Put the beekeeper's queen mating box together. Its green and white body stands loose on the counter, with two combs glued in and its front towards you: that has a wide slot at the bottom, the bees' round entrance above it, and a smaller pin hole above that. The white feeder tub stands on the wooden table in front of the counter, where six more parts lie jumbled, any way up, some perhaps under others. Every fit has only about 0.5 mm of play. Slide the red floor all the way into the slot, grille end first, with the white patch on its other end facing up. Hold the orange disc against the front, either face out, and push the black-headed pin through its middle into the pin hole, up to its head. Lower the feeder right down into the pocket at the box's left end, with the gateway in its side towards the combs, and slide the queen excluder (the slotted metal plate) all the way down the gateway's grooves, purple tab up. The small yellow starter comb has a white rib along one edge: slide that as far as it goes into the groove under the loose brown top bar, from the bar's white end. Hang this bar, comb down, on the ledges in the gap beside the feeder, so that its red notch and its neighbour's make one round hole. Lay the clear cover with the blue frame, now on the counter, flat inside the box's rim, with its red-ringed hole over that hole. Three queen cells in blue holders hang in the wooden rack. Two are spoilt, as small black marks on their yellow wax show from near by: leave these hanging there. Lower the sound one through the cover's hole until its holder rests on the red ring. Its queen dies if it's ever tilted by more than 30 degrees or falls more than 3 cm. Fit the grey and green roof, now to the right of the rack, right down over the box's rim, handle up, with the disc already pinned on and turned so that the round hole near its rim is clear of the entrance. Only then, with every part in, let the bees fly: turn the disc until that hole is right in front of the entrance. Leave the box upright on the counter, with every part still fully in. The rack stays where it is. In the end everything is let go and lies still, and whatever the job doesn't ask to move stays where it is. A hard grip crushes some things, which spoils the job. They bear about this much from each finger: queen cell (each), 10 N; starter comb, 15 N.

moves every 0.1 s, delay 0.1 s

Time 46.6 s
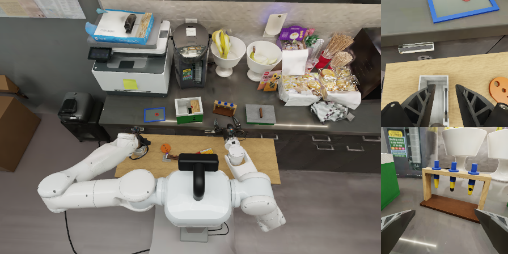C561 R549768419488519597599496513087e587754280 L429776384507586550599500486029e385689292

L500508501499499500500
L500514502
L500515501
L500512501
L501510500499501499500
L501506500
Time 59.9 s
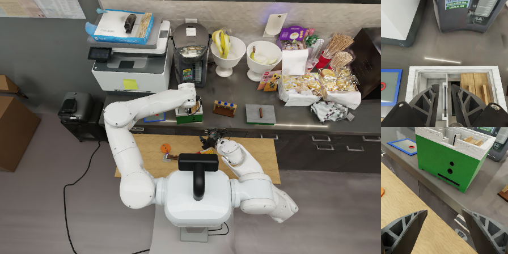C561 R517767392453556568575485564049e600747290 L492746430494586550599500511017e430675359

R476505481495488492491
R480502485496491495495
R479501487497491496491
R474506481495487493492e519468557
R482505488497490493500e514471548
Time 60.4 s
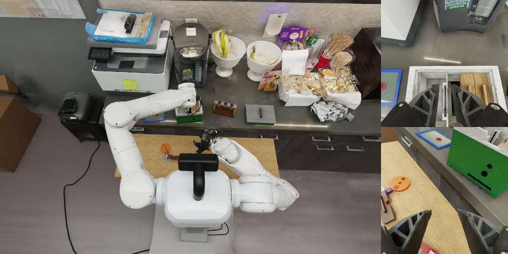C561 R505769383447567553561486578034e603743304 L492746430494586550599500511017e430675359

R484506489498491492492
R476510482495488492492
R483507488497490493500
R483508489498490493495e490476539
R476512484496488491495
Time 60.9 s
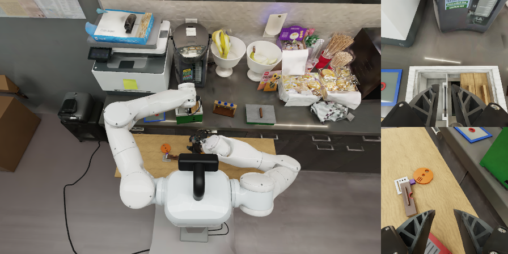C561 R495773376448576538544486589024e605730327 L492746430494586550599500511017e430675359

R482508489497491493500
R484509491498492493500
R483513488497491493500
R483511489497491493500
R492507495498495496500e486480520
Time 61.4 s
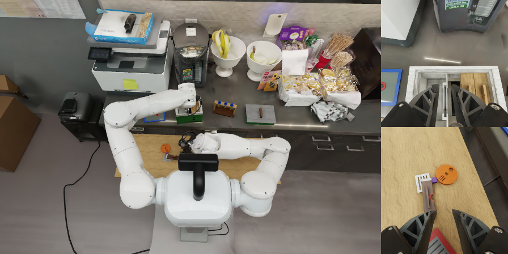C561 R485778368452585523526489596021e595720344 L492746430494586550599500511017e430675359

R493505498500496496500
R493507495499496495500
R490506494498496497500e484485514
R493506497499497497500e487479515
R496505499500497497500
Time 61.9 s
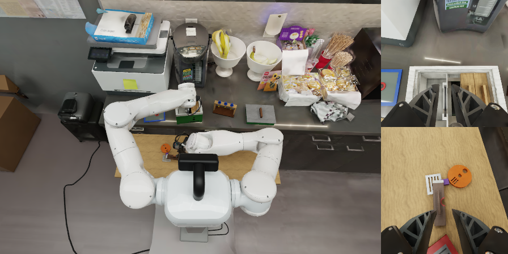C561 R480781365456588517518491598021e588714352 L492746430494586550599500511017e430675359

R496504497500497497500
R496504497499497498500
R495504497499497498500e488479511
R496503499e487474512
R500501503
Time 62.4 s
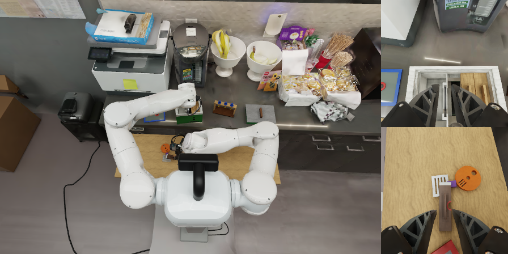C561 R477783363458590513513492599021e582707356 L492746430494586550599500511017e430675359

R501502501
R500501500
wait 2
R498499501501494498500 L487495500500501500500
R496497502502488496500 L475490500500503501500
R495495506505482494500e478458512 L464487502501503501500
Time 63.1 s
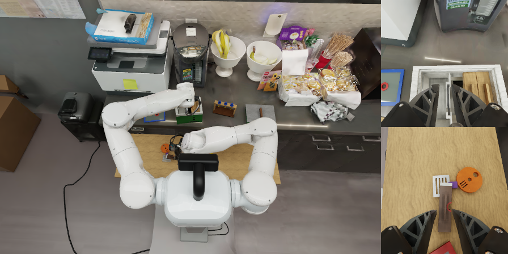C561 R476783363460591511506491599021e579701359 L489745430495587550600501509017e427675357

R494495507506478493500e470448511 L461489501501503501500
R495494511507475492500 L453492500501502501500
R495495510507473491500 L447494499501503500500
R494495510507471490500 L443499498501503500500
R492495511507470490500 L442502498501502499500
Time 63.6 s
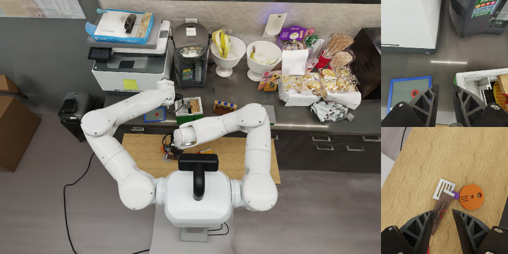C561 R472781365470595502454484587021e561679362 L465740430498586552600502500017e410674345

R492496512507469490505 L443508497501501499500
R492498511506468489505 L442511498501501499500
R492499511505467489505 L444517496500502498500
R491499512505467490500 L444520496
R491502511504467490500 L465514496
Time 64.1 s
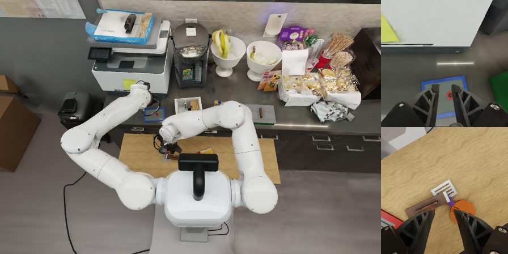C561 R468780368487599497413490548026e542669359 L441744430502585553600500495017e397679332

R491503509503467491500e474516495 L487506498
R493509508502476494500e485523500
R492515501500485497500
R496516498499492498500
R500515500e501520504
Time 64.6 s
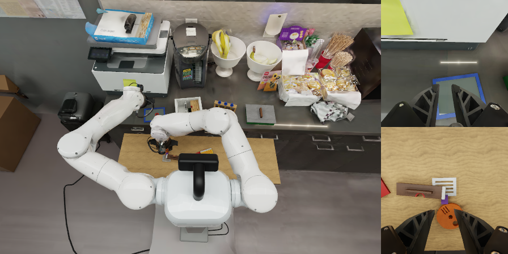C561 R464784371500600498400500504027e530675356 L435747430502585553600500497017e395680329

R501509501e505515505
R498503497
hold
hold
hold
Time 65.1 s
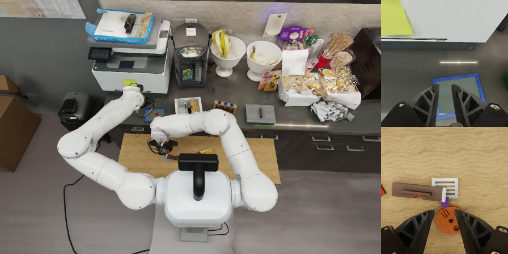C561 R464787371501600497400501503027e531680358 L434747430502585553600500497017e395680329

R503499501499504502500
R505498503499508504500
R508497502498513505500
R509495501496516506500e531505511
R510494502496517506500e534507510
R508495497495518507500
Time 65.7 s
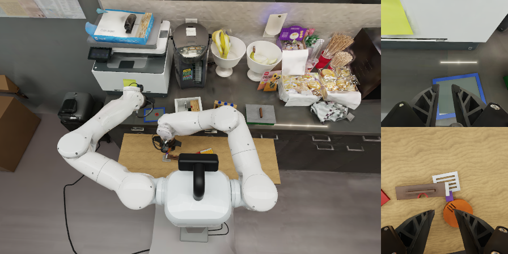C561 R468786373492600495403494525027e541680361 L434747430502585553600500497017e395680329

R506495495495518507500
R507496496496518505500
R506496495496519505495
R506495494496519505495
R506495494496520505500
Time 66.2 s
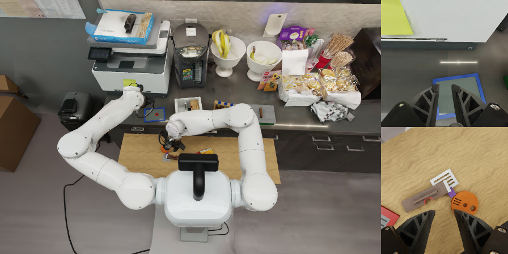C561 R472783372480598493419487558024e555683363 L434747430502585553600500497017e395680329

R505495492496522506500
R506495491495524506500
R506495489495525506500
R505494488495528507500e534532494
R505493486495530507500
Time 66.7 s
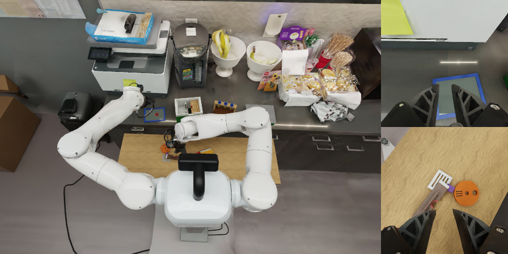C561 R475781370468595500455485588022e570690362 L434747430502585553600500497017e395680329

R505493484495532507500
R504492483494532507500
R502500486496525506500
R502507492498521504500
R500512492498511502500e499507499
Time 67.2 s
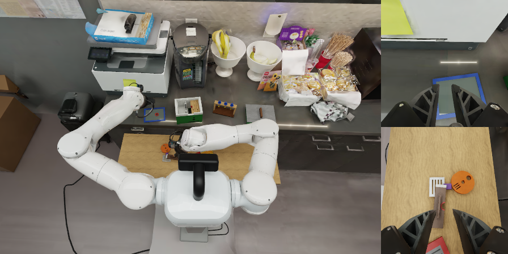C561 R477779365460591513509490599022e581705357 L434747430502585553600500497017e395680329

R497512496e494489505
R500507502
R502503501
hold
hold
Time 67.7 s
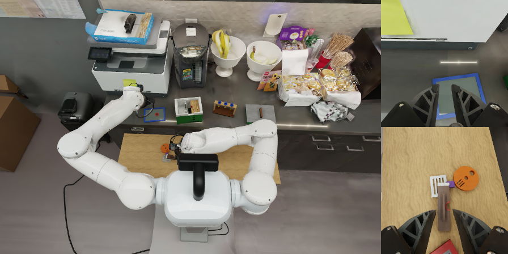C561 R477783364460591514515491598022e580704358 L434747430502585553600500497017e395680329

hold
R498498502501493498500
R496496504502487496500
R494493510504481493500e475453513
R493493512505475492500e465440512
R494492517508472490500
R495494516507470489500
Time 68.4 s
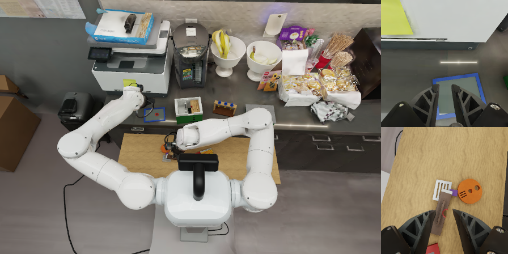C561 R473780365465594505480487597022e570688362 L434747430502585553600500497017e395680329

R492495514506469490500
R493496515506470490500
R493498511505469490500
R492499511505469491500
R492501509505469491505
